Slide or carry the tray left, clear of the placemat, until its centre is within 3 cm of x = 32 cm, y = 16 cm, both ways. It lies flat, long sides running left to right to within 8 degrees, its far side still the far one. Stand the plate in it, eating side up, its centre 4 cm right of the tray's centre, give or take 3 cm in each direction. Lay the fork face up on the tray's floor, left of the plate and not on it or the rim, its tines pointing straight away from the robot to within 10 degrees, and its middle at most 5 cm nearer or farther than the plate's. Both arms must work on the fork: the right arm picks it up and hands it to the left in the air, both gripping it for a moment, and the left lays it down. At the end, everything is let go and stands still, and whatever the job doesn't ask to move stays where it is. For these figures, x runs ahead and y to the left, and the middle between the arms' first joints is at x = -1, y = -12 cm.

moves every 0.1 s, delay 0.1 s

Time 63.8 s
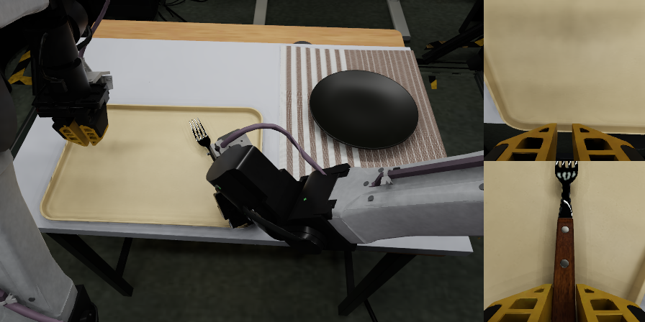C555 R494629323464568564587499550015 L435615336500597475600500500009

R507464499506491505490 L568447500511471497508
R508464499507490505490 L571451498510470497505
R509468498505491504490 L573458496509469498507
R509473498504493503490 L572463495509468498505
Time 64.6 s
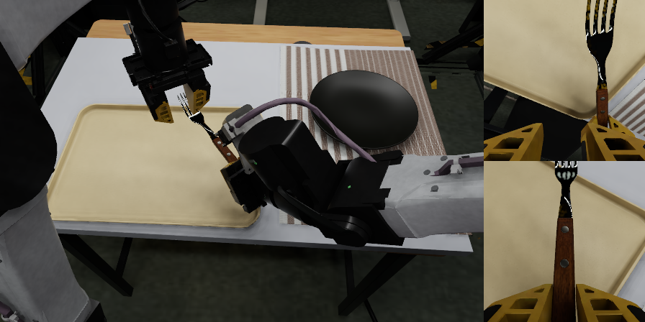C555 R495615324451558565579499561015 L479596333505599491589500547030

R505491497 L532509499502482500508
R504491497 L519516498499488501505
R504491497 L508512496498493501500
R505491498 L505506496499496501500
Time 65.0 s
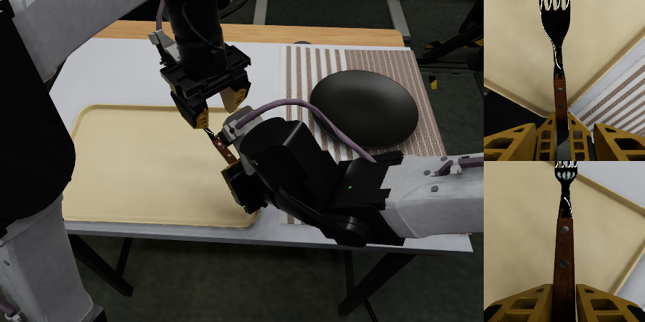C555 R496615324451559564579498561015 L489599334506600495580498559039

R504490498 L505499497
R504490498 L505498497
R504491497 L505498497
R504490497 L505498497
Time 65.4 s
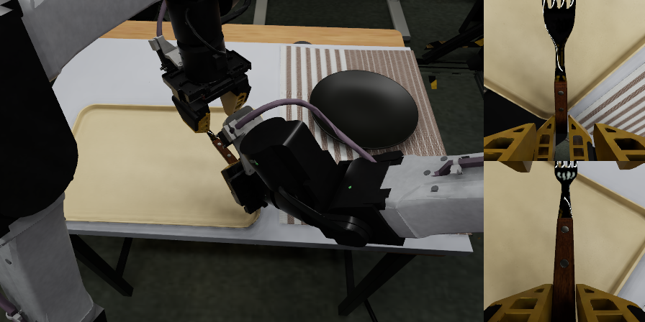C555 R495615324451559564579498562015 L490600333506600494579499561039

R504491497 L505498497
R505491498 L505498497
R505491498 L505498497
R505491497 L503498497
R504491497 L501498499
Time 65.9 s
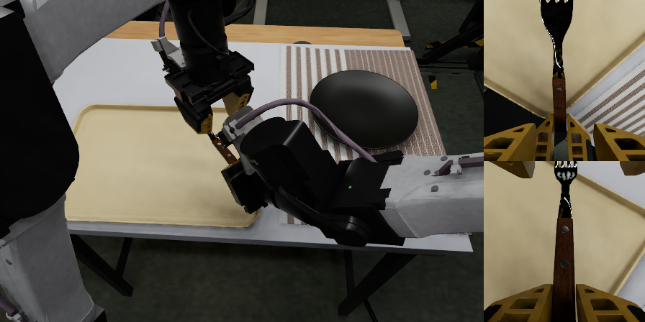C555 R496615324451559564579498562015 L491600333506600494579499561039

R505491497 L500497500
R504490497 L500497500
R504490497 L500497500
R504490497 L500497500
R504490497 L500497500
R504490497 L500497500
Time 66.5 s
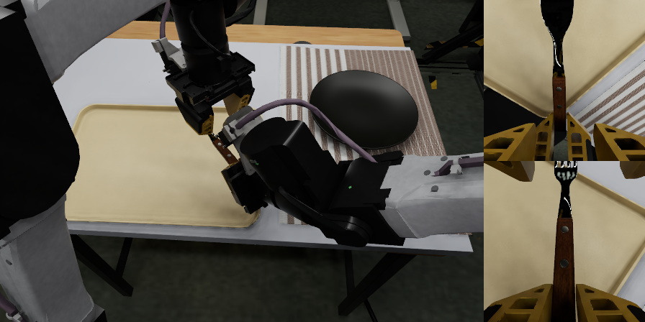C555 R496615324451559564579499562015 L491601333506600494579500562039

R503491498 L500497500
R502496500 L500497500
L501497500
R501502500 L500497500
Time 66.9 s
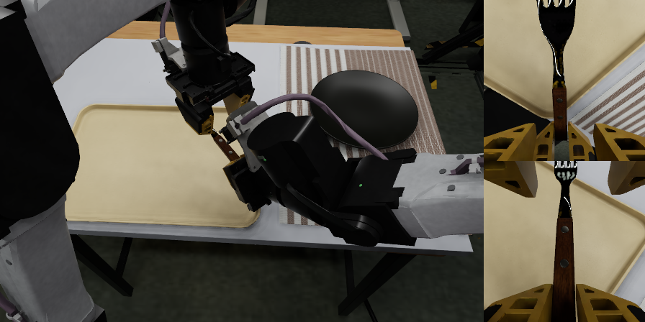C555 R496612324449557564578500562015 L491601333505600494579500562039

R501502499 L500497500
R501502499 L500497500
L500497500
L500497500
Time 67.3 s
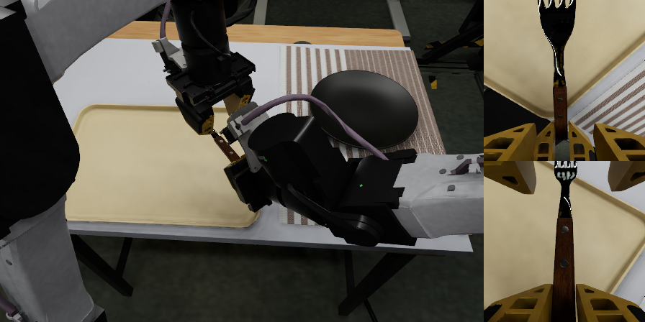C555 R497613324449558564578500562015 L491601333505600494579500562039

L500497500
L500497500
L500507500
L499516500500500501500
L497524497
L496529496497500502500
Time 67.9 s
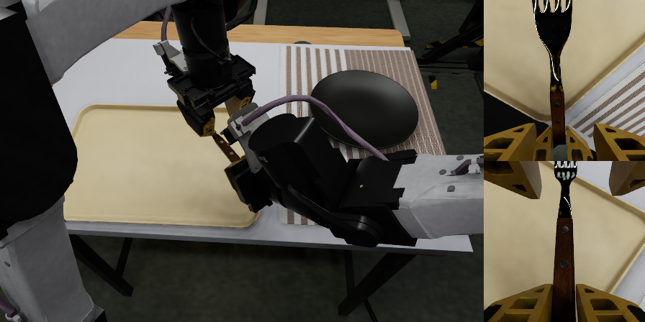C555 R497613323449558564578500562015 L491603333506600495579498562039

L496525495497500502500
L497521495497500502500
L497516496
L498514496
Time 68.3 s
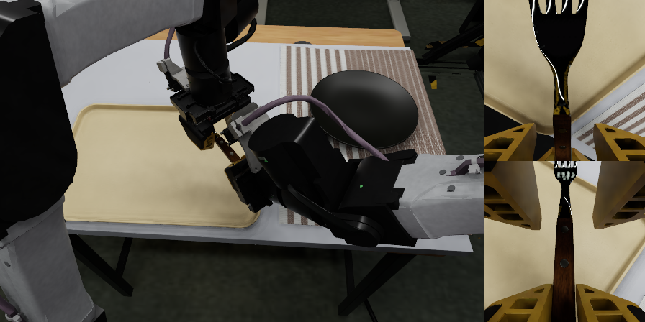C555 R497613323449558564578500562015 L490610332504600494579500562039

L498510497
L499507498
L499505499499500501461
L499505499499500501461
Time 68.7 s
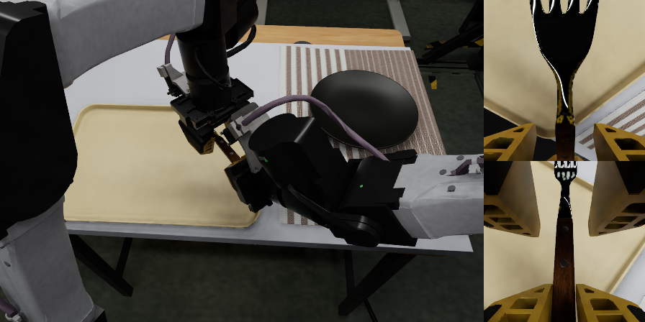C555 R497613323449558564578500562015 L490611332504600493579501562027

L499505499499500501485
L499505498499500501488
L499505498499500501488
L499505498499500501488
L499505498
L498505498
L498504499
L498504499
L498504499
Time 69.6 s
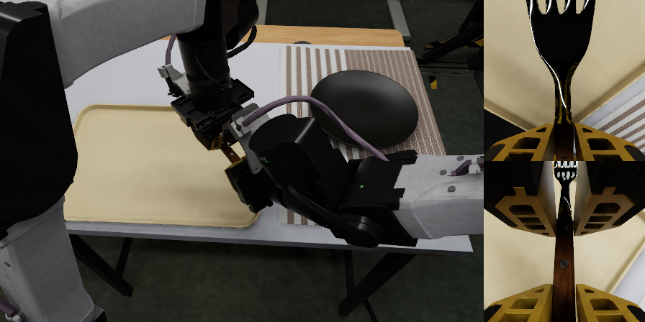C555 R497613323449558564578500562015 L490612332504600493579501562012

L498504499
L498504499
L498504499
L498504499
L498504499
R499498501 L498503499
R499498501 L498503499
R499498501 L498502499
R499498502 L498503499
R499498502 L498502499
R499498501 L498502500
R499497502 L498502500
R499497502 L498502500
R499497502 L498502500
R499498502 L498502500
R499497502 L498502500
R499498502 L499500500
R499498502 L499499499500500500490
R499498502501501500530
R499498502501501500530
R499498502501501500522 L500498500
